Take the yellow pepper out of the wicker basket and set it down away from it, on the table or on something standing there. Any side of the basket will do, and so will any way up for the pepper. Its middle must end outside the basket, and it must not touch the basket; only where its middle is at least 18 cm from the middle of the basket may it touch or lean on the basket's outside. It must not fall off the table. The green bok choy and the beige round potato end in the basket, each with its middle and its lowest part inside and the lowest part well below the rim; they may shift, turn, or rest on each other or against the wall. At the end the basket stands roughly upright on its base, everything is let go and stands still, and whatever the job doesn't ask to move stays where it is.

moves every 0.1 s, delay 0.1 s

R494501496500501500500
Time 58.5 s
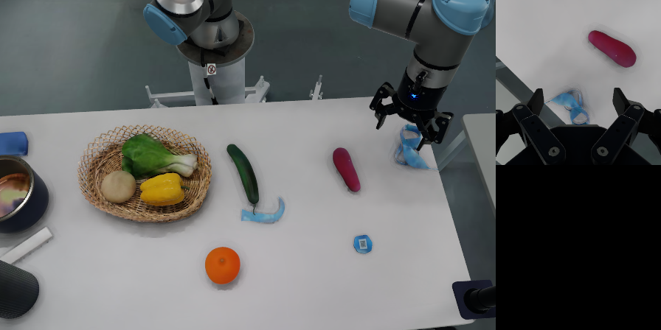C563 R583670353502599484576488436088

R477504486501504500500
R451508472502508501500
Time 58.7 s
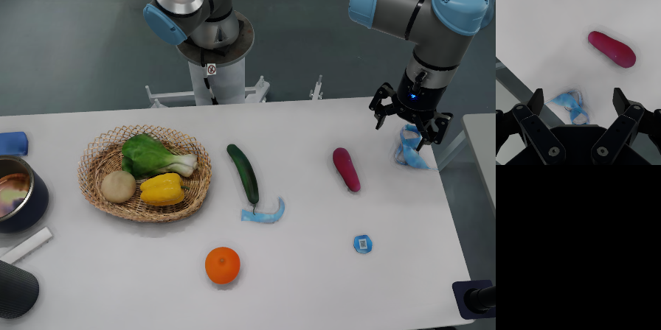C563 R581670352502599484575488435088

R425511460503512501500
R403514455504515501500
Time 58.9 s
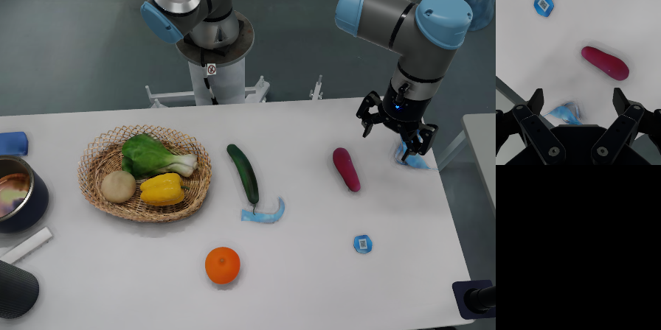C563 R571672346500599486572490431088

R384516456504517500500
R371517463505519500500
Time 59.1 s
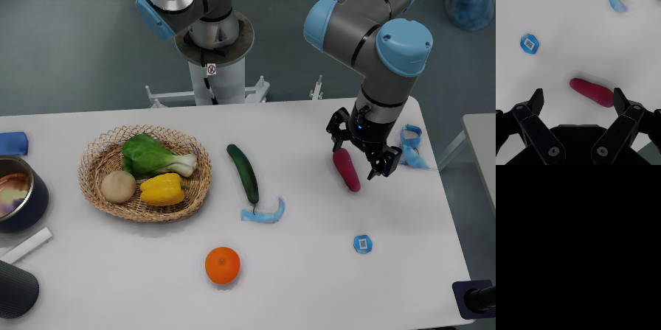C563 R553675338498599488565492424088

R362517473505520499500
R361517485505520499500
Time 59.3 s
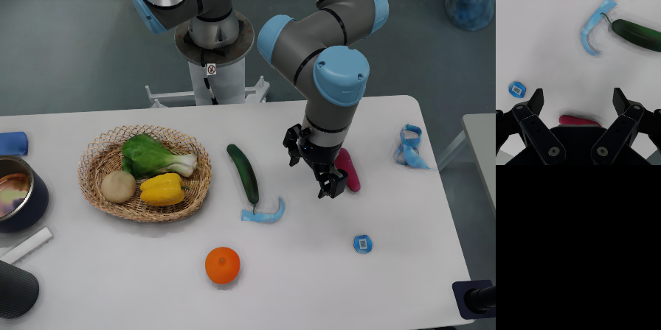C563 R529679331497600492555495416088

R364516497504520498500
R375514508504519498500
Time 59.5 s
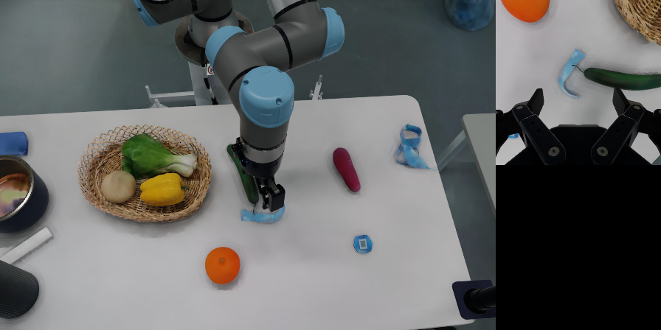C563 R503682329497600496543498410088

R389512516503517497500
R409511519502514498500
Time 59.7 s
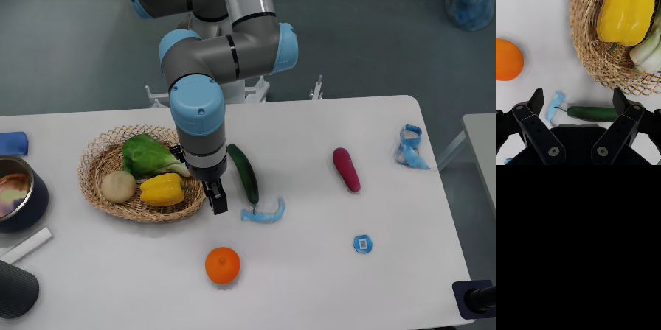C563 R480685331498600499532500405088

R432508518501511498500
R459504512501507499500
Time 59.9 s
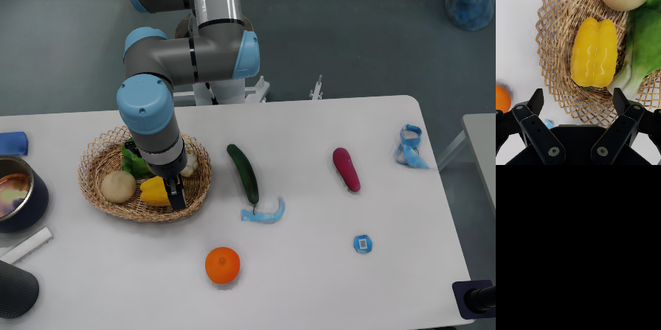C563 R464688334499600500524501403088

R483500506
R496498501
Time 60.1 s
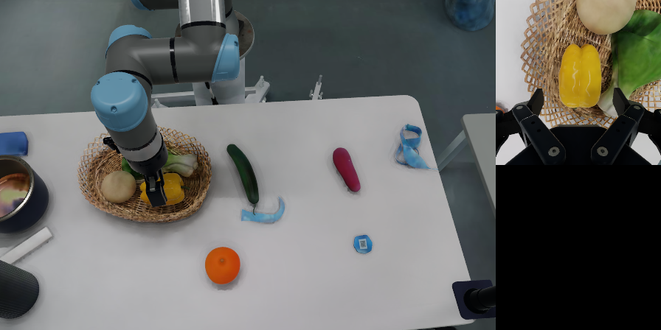C563 R457689336500600501520501402088

hold
hold
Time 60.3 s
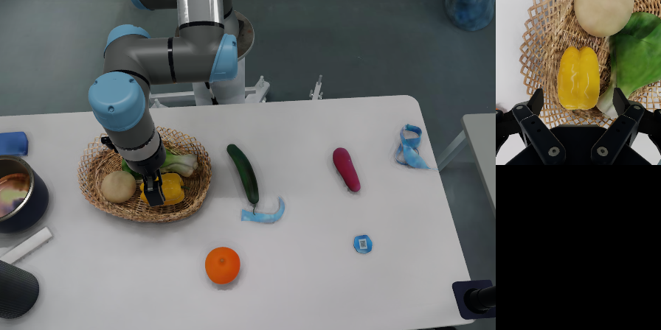C563 R457689336500600501519501402088

R500498500
R500498500
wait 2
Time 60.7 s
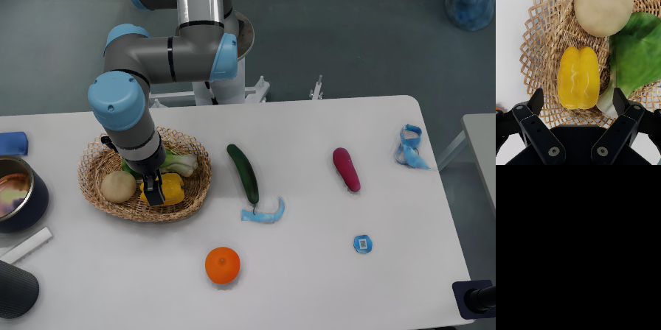C563 R457688336500600501519501402088

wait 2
R500505500
R500511500
R500515500
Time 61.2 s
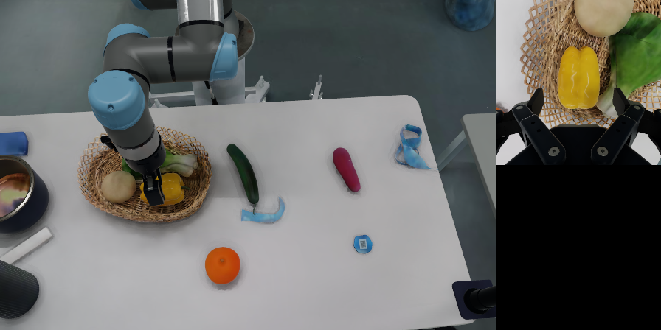C563 R457688336500600501519501402088

R500516501
R500511501
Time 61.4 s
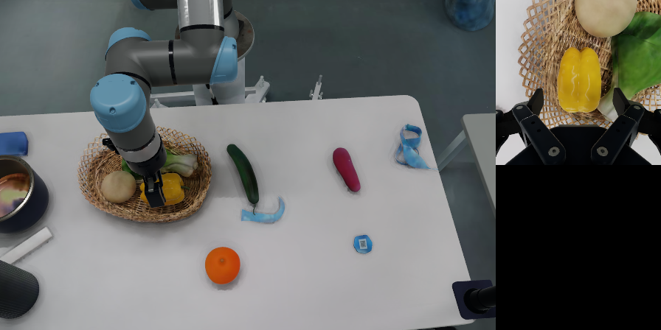C563 R457691336500600500519500402088

R500510501
R500510501
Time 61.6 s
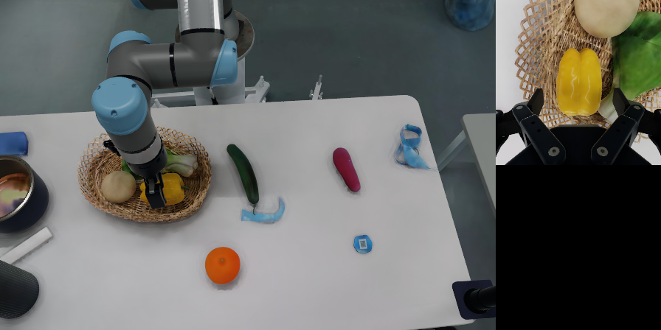C563 R457692336500600500519500402088

R500512501
R500511501
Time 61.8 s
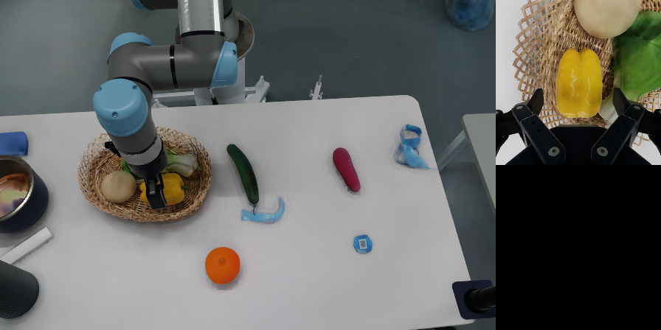C563 R457694336500600500519500402088

R500511500
R500510500
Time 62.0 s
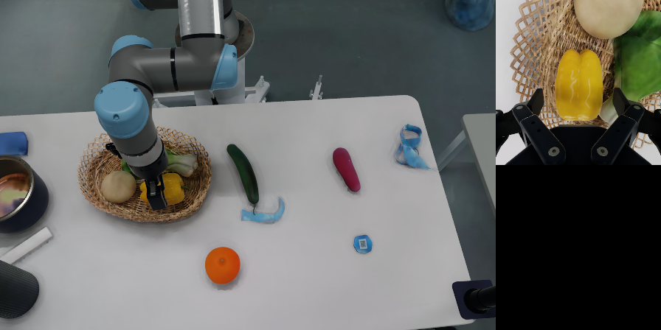C563 R457695336500600500519500402088

R500509501
R500508501
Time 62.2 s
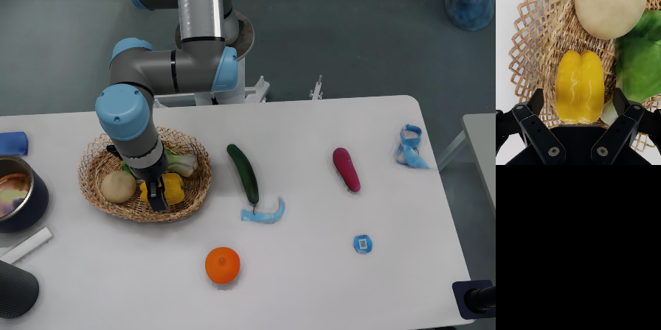C563 R457696336500600500519500402088

R500508501
R500508501
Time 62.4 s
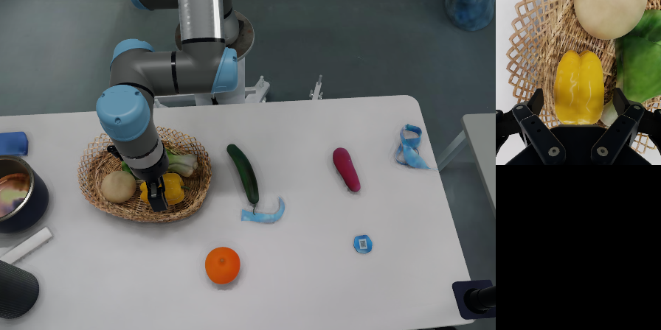C563 R457697336500600500519500402088

R500507501
R500507501
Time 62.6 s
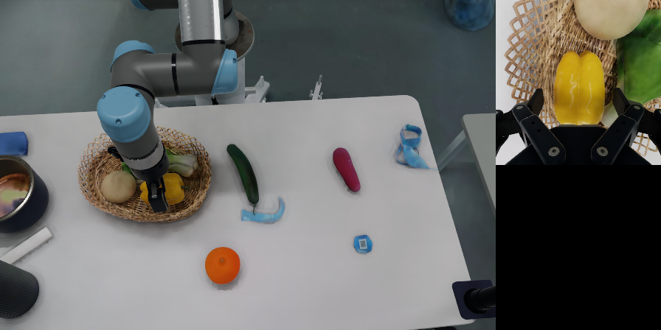C563 R457698336500600500519500402088

R500506501
R500506501
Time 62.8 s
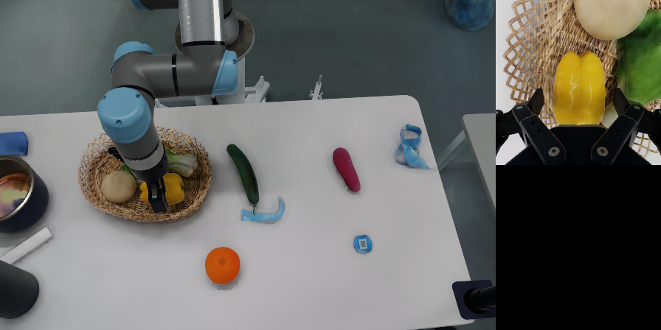C563 R457698336500600500519500402088

R500506501
R500507501
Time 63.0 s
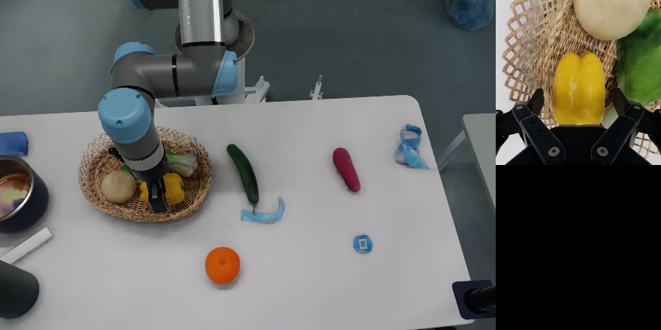C563 R457699336500600500519500402088

R500506501
R500506500
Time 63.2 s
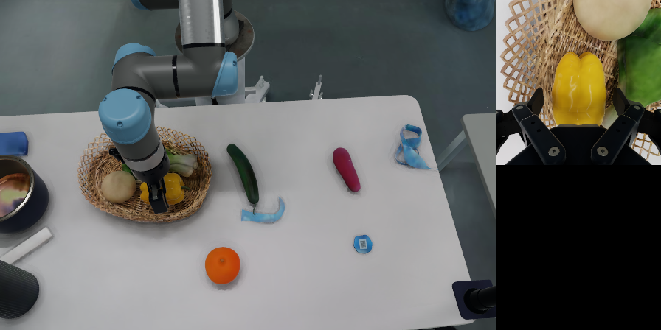C563 R457699336500600500519500402088

R500506500
R500506501
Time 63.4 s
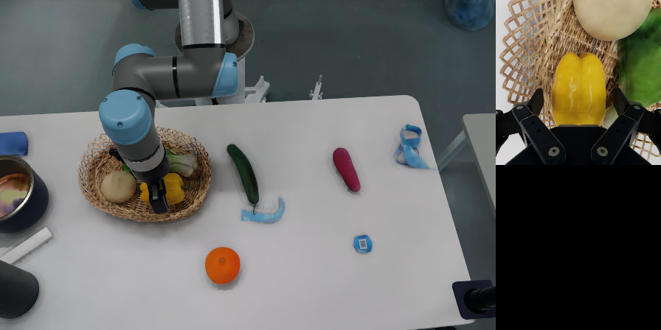C563 R457700336500600500519500402088

R500506501
R500506501
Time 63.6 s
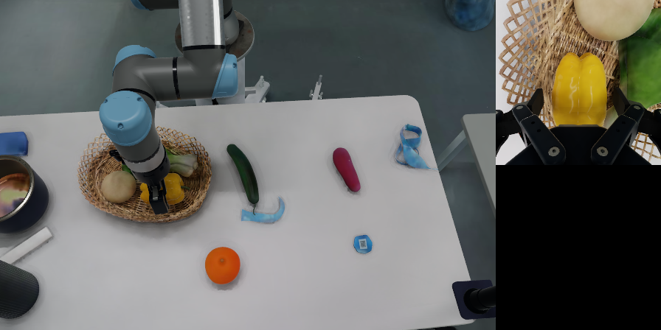C563 R457700336500600500519500402088

R500505501
R500504501
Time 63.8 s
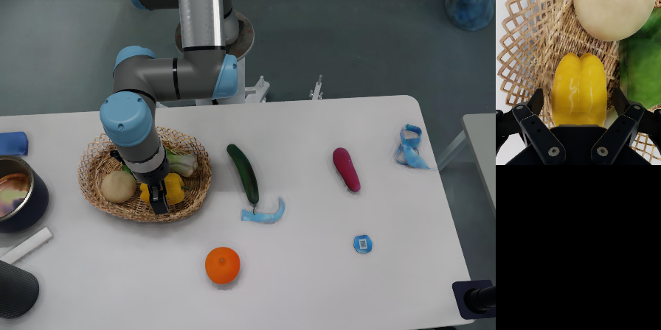C563 R457701336500600500519500402088

R500504501
R500503500
R500503500
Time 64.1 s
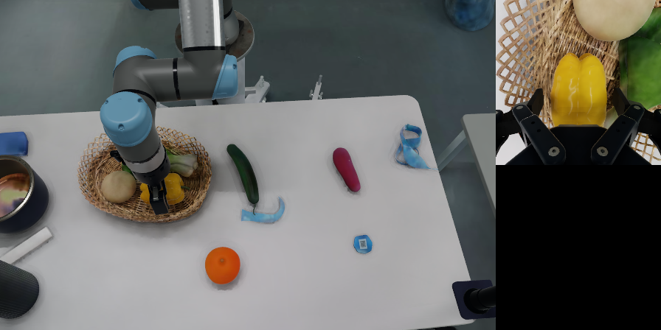C563 R457701336500600501519501402088

R500502500
hold
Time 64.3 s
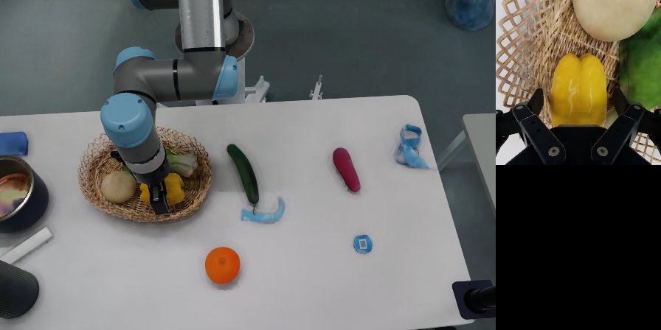C563 R457702337500600501519501402088

hold
hold
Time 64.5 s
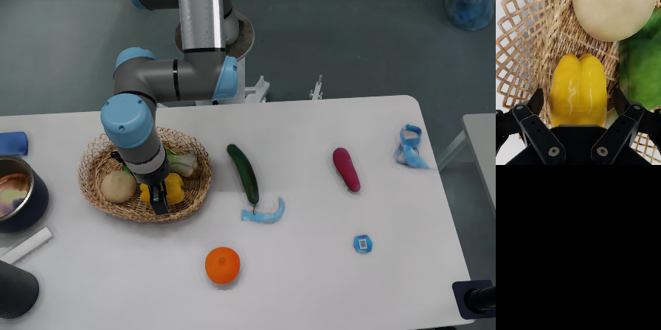C563 R457702337500600501519501402088

hold
R500500500500500500460
R500500500500500500460
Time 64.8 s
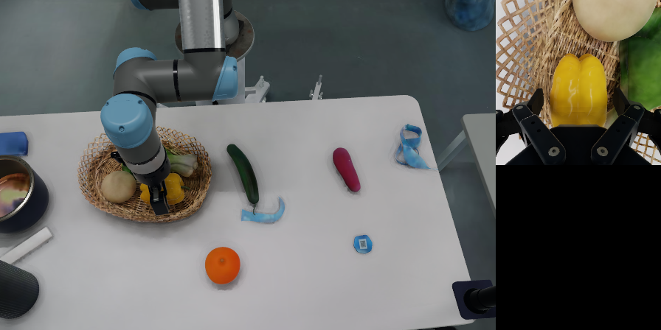C563 R457702337500600501519501402087

R500500500500500500460
R500500500500500500460
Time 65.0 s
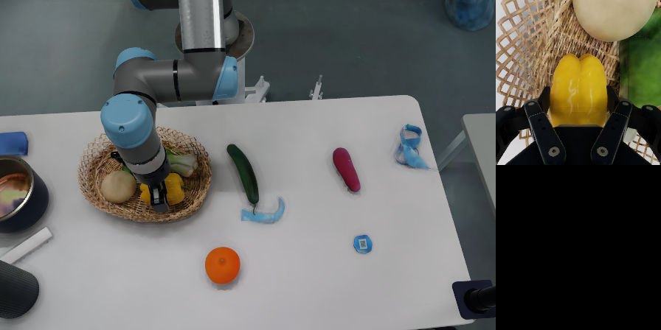C563 R457702336500600501519501402068

R500500500500500500460
R500500501500500500460
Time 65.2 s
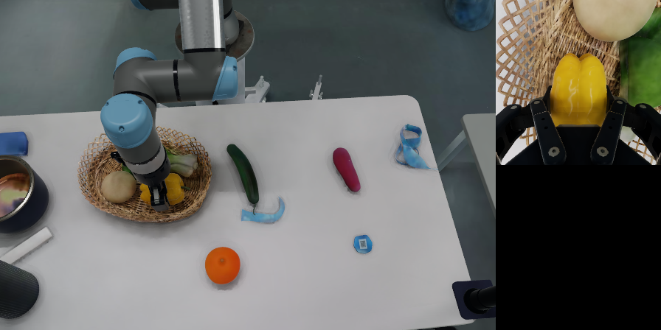C563 R457702336500600501519501402063

R500500501500500500460
hold
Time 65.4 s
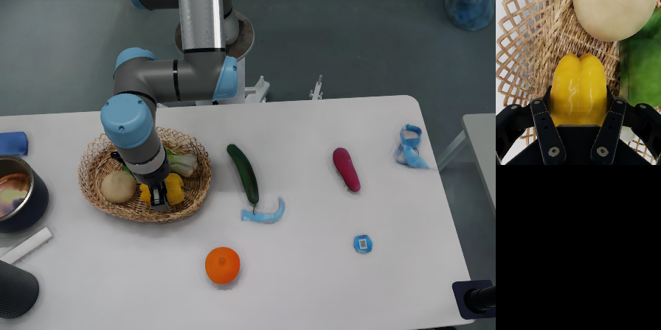C563 R457702336500600501519501402063

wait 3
R500494500
R500488500
R500483501
R500481500
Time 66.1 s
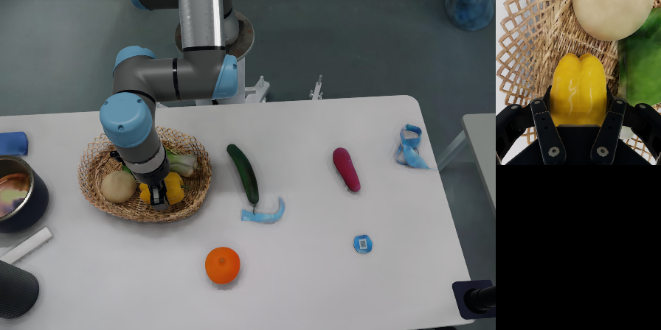C563 R457700337500600501519502402063

R500481500
R500480499
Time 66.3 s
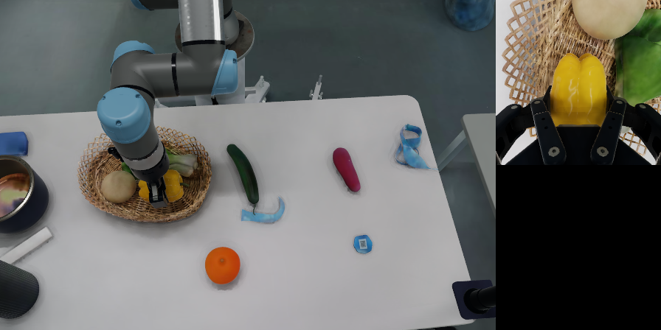C563 R457697337500600501519501402063

R500480499
R500480499
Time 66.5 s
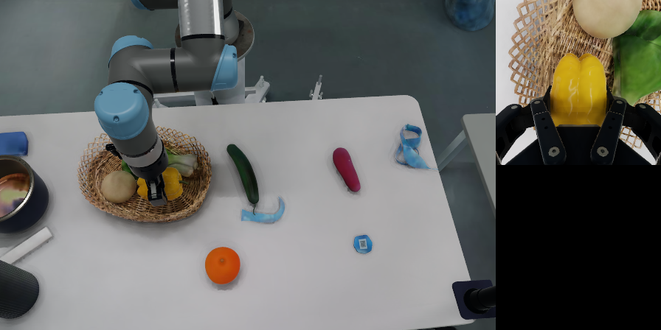C563 R457694337500600501519501402063

R500485500
R499486497
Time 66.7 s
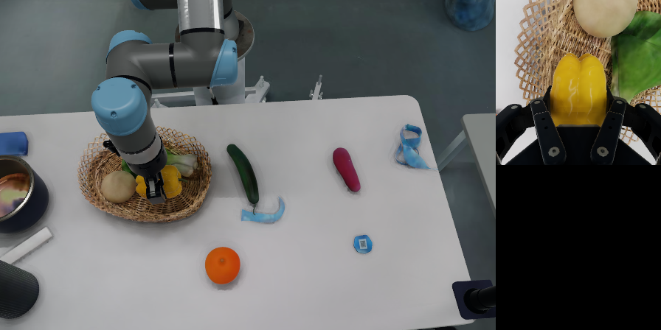C563 R457691337500600501519501402063

R498486495
R497483492
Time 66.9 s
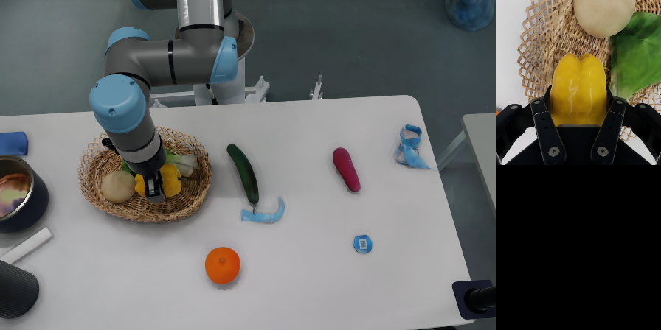C563 R456689336500600501519501402063

R498483493
R498482492
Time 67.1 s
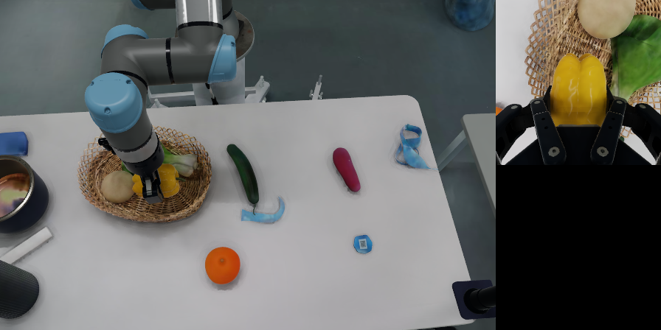C563 R456687335500600501519501402063

R498483493
R497482492
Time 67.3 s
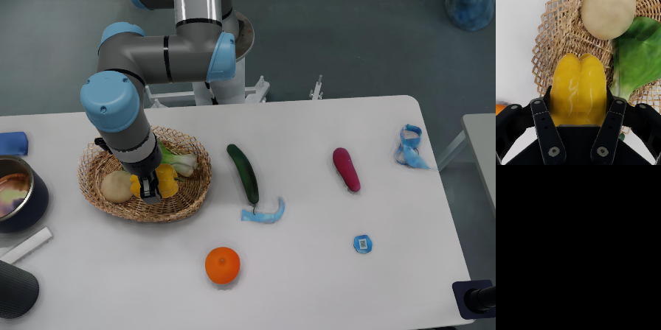C563 R456684333500600501519501402063

R498484493
R499489496
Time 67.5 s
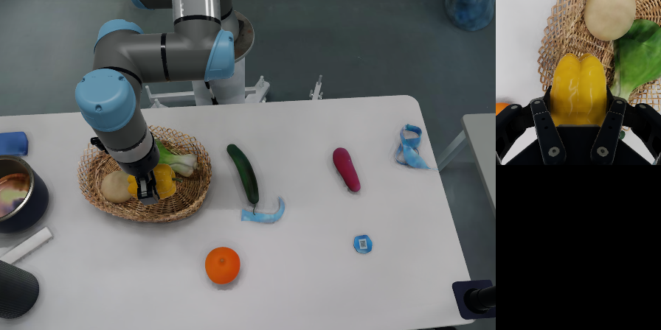C563 R455681332500600501519501402063

R500495499
R500497500
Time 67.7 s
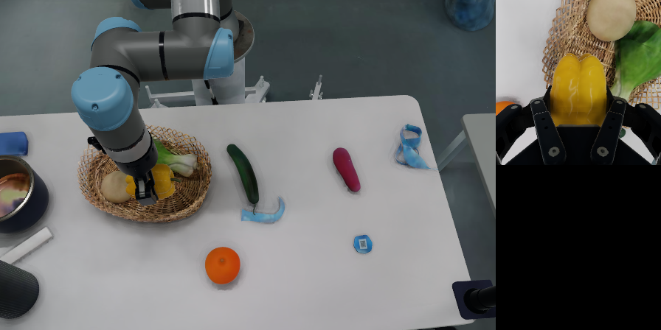C563 R455680331500600501519501402063

R500497500
R500497500
R500498500
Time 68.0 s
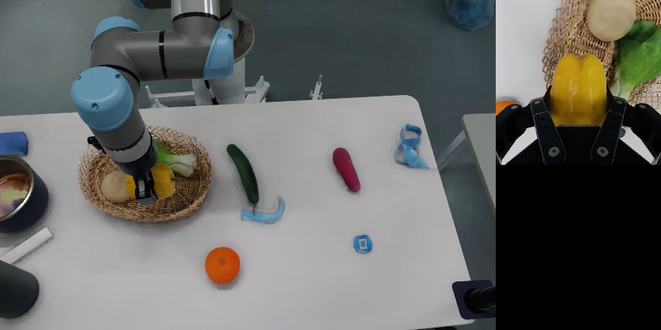C563 R455680331500600501519501402063

hold
hold
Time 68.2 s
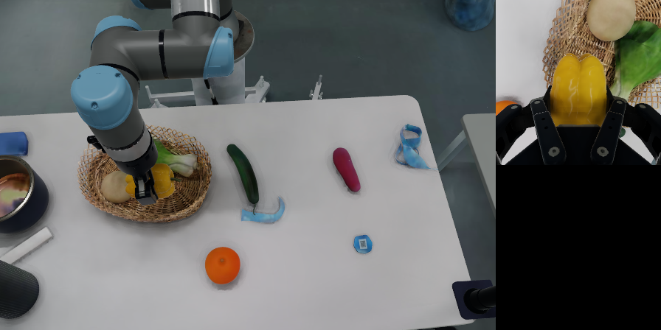C563 R455679331500600501519501402063

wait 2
R498501494
R495503478
R490509456
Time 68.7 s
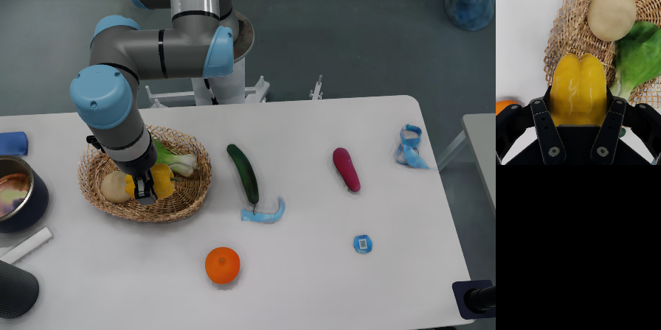C563 R455679330500600501520501402063

R486517438
R481524429
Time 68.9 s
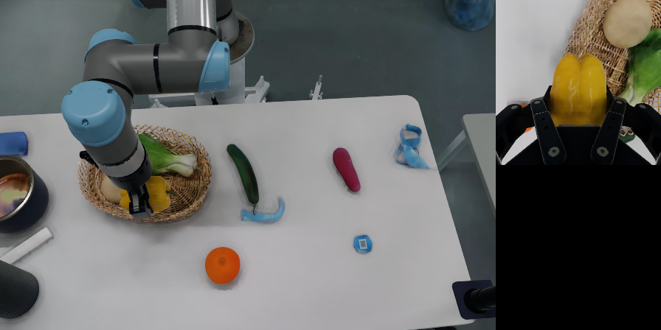C563 R453680321500600500520500402063

R479529429
R478532437
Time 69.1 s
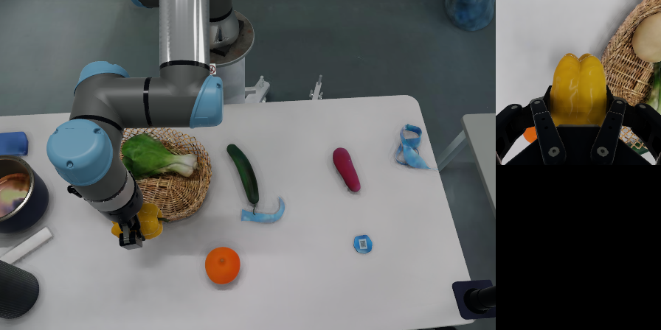C563 R449684307500600500520500402063

R481530451
R487523469
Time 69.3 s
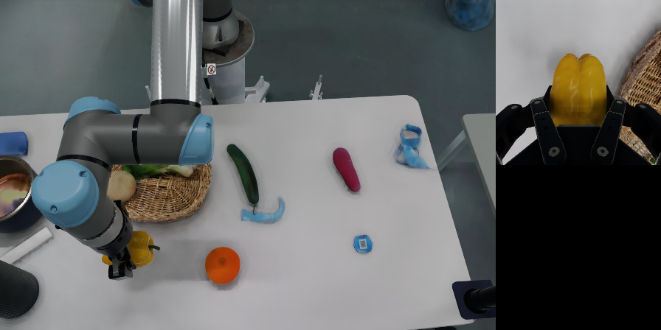C563 R446689296500600500520500402063

R494513487
R499506497
